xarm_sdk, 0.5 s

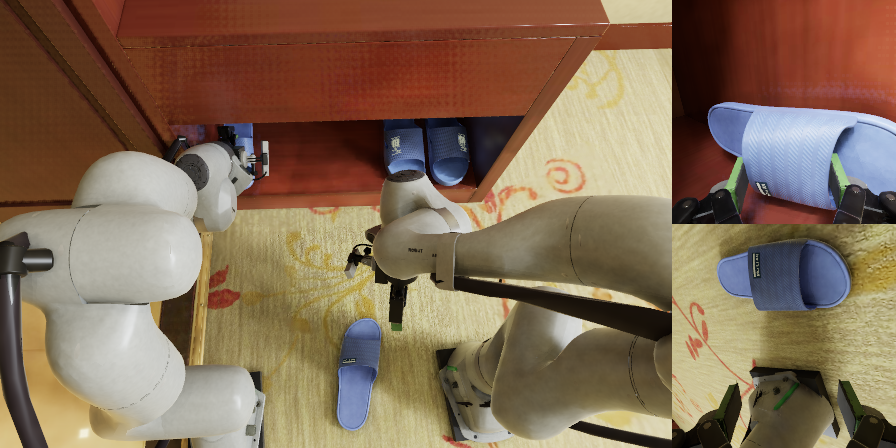R 134 -114 160, -56 3 -83, 78 -31 -54, 87. L 604 240 164, 64 -8 -76, -76 6 -65, 72. Camera -31 43 1086, 40 -4 -92, -11 -99 0
right.set_servo_cartesian([134.2, -114.0, 159.6, -146.7, 8.6, 74.2])
right.set_gripper_position(844)
left.set_servo_cartesian([604.0, 240.0, 163.6, -139.8, -1.3, -95.9])
left.set_gripper_position(700)

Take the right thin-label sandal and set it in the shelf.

right.set_servo_cartesian([107.1, -72.0, 127.7, -144.9, 3.3, 74.1])
right.set_gripper_position(847)
left.set_servo_cartesian([619.8, 238.2, 142.7, -141.8, -1.2, -96.0])
left.set_gripper_position(338)
